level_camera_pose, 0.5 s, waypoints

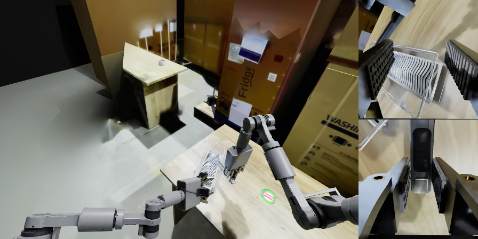R 242 707 437, 1 100 -1, 92 0 40, 20. L 137 696 389, 65 56 51, -3 69 -73, 50. Base. Camera 838, 0 64 77, 100 0 0
R560677359501600499592500540020 L534674347565556551497569427050 B500500500

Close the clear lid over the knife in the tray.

R561678362500600499599500512000 L533677346561552560490580441052
